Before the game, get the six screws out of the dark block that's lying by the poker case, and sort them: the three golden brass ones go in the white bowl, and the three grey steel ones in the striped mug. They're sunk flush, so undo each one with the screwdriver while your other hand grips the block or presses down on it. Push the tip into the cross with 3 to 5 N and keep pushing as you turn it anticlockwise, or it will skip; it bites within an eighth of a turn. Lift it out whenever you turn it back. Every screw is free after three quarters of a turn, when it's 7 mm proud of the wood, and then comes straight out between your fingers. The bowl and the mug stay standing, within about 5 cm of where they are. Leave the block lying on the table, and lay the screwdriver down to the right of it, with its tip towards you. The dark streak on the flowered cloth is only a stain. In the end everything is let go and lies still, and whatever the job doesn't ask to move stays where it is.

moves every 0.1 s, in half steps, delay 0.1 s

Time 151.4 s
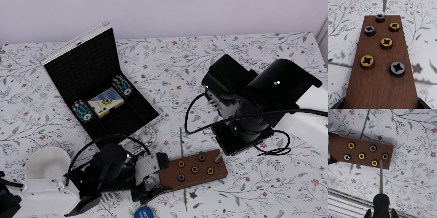C560 R532656317491599506590506543023 L500697316584551519523500403072

R504480500503504506490
R504480500504502505490
R506480501506502505490
R506480501506502505490
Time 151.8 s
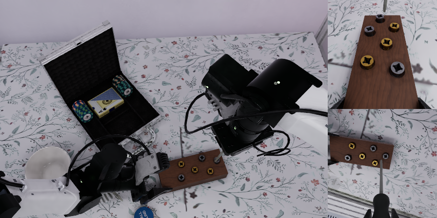C560 R532656317490599506591506542023 L500697316584551519523500403072

R506480501506502505490
R506480501506502505490
R505480503506502505490
R517480498504502505508 L500500500500500500523
R527482492504502502500 L500500500500500500523
R555486477497502496500 L500500500500500500522
R582486469494502495500
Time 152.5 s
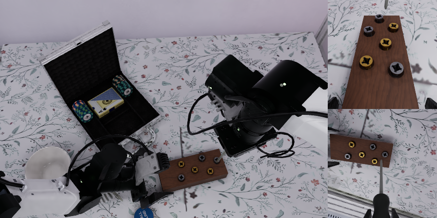C560 R534655316490599506591507541023 L501697315584551519522499403093

R598492464489508492500
R601498458483510489500
R581514466474514489500
R561530474468520488500
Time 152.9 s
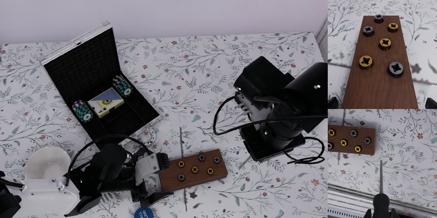C560 R547654312494600503594505534023 L501697315584551519522499402094

R547542484461526488500
R538552488456532488500
R532560487456534488500 L499494502
R528558485460532490500 L499486502
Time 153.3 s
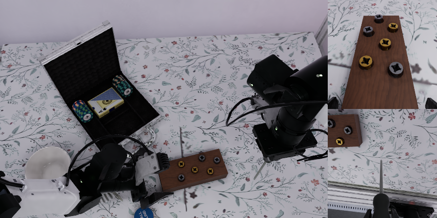C560 R554659311497599489598505521023 L501697315584551519522499402094

R522548484468526492500 L497464501
R515540490474520493500 L495442502
R509536500482512495500 L495420502
R504536509486506497500 L497408501501496503500
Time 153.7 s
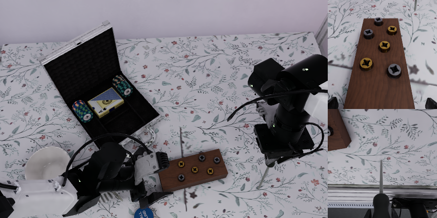C560 R557666311498597477600503508023 L500693315584551519522499402094

R502536522490504497500 L505424498494492511500
R502536530492502498500 L510444498490486519500
R500536543496502500500 L518472496483478532500
R500532552500500500500 L522492489479472541500
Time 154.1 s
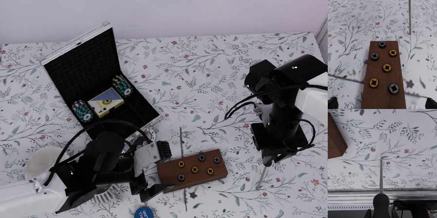C560 R557671314499596474600502505023 L502679316583552521524501403094

R498542564503498499500 L522504489475466548500
R495552574506496501500 L515510492474462550500
R496564581509494500500 L506528497473460551495
R495576588513494500500 L497552496472460553495
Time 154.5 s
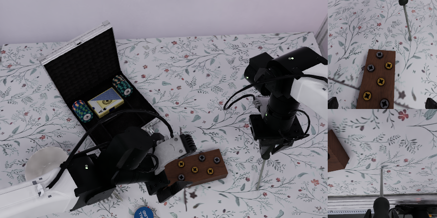C560 R557674321498597474600503502023 L511672315573563526534499406093

R496576584516494499500 L483578493475466548495
R499570583521494500500 L477586492479474541495
R503566581525494500500 L471584494487480529495
R504572579528494499500 L478574500492486520495
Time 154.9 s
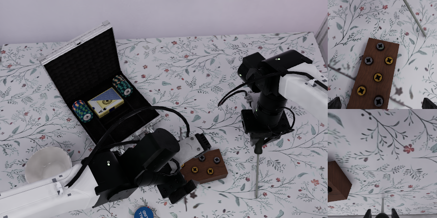C560 R555684331496598479600504502023 L512678314558577527545497411086

R507578572529494497500 L487556500495490513495
R508582567530494495500 L489550499497494510495
R508578558530494495500 L490546497497494510495
R508572554529494497500 L490542497497494510495
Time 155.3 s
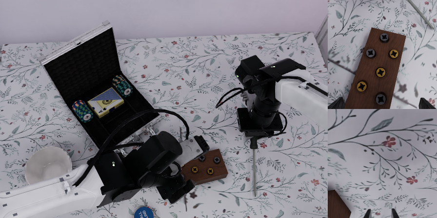C560 R555694338495599491600505503023 L511682315554579528548498412079

R509562548525494495500 L490538497496494507495
R508552545525494495500 L491536495496496507495
R508540540521496495500 L491536495496496507495
R507534533516496495500 L489534494495496509495
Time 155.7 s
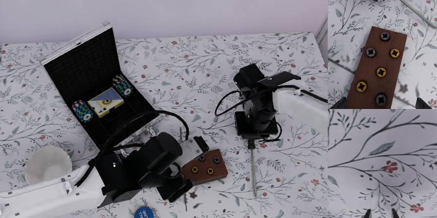C560 R555702342495600501600505504023 L511683315554579528548498412072

R508522527512496495500 L491534495497496510495
R509518521507496495500 L489534494497496510495
R511518513505496494500 L489534494495496509495
R511518508504496493500 L489534494495496509495
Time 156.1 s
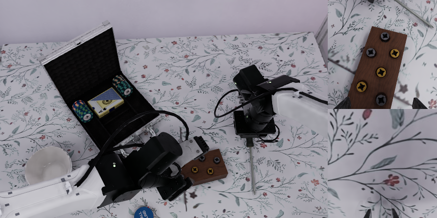C560 R554703345494600506600506504023 L511683315554579528548498412065

R512518507502496492500 L489534494495496509495
R513514505502496492500 L489534494497496510495
R515514506501496494500 L489534494497496510495
R515514506501496494500 L489532494496496507495
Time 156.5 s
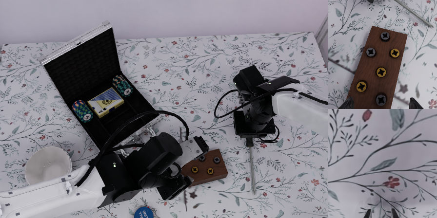C560 R554704345494600507600506504023 L511684315554579528548498413058

R513514505501496494500 L491528495496496507495
R512512504501496494500 L491528495496496507495
R512512504499496493500 L493524496497496505495
R513512505499496493500 L493524496499498506495
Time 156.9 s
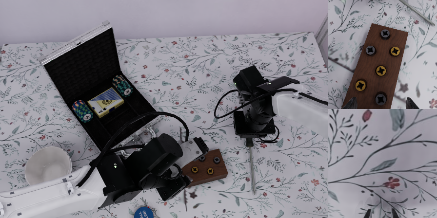C560 R554704345494600507600506504023 L510685315553580528549498413052

R513512505499496493500 L493524496499498506495
R513512505499496493500 L493524496499498506495
R513512505499496493500 L493524496499498506495
R512512504499496493500 L493522496499498506495
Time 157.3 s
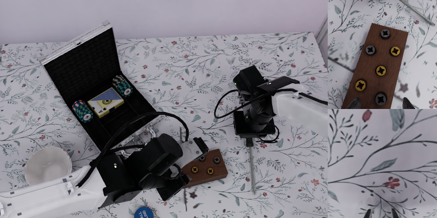C560 R554704345494600507600506504023 L510685315553580528549498413045

R512510504501496494500 L493520496497498505495
R509506505503496495500 L496514500498498504495
R508502506 L496508500499498502495
R508502506 L496508500499498502495
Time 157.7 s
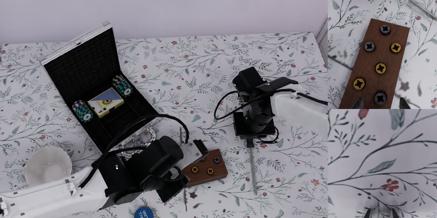C560 R555705345495600506600504505023 L510687314552581528549498413038

R508502506 L496506500
R508502506 L497506501
R508502506 L497504501
R508502506 L497504501
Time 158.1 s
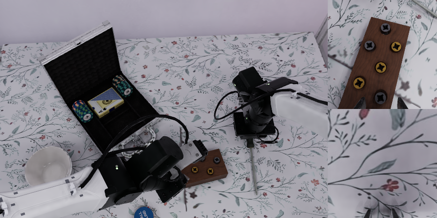C560 R555705345496600506600504506023 L510687314552581528549498413034

R504502502 L497504501
L497504501
L497504501
L499504502
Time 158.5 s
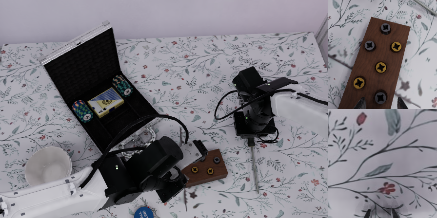C560 R556705346497600508600502507023 L509687314552581528549498413034

L499504502
hold
hold
hold
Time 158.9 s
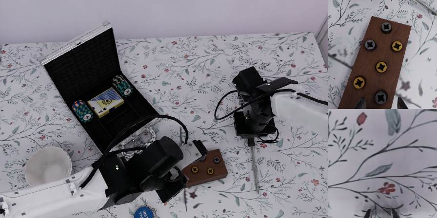C560 R556705346497600508600502507023 L509688314551581528550498413034

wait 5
R501502498497502501514 L500502500
L500506500
R499502497497500501496 L500516500
R493502496497500501495 L500526500
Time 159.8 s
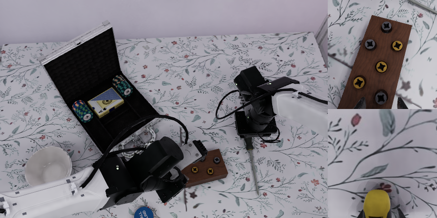C560 R556705347497600508600502506033 L509688314551581528550498413034

R494502495497500501513 L499538502
R496500495497500501518 L499546502
R494502495497500501510 L501544503
R493502496 L503536504
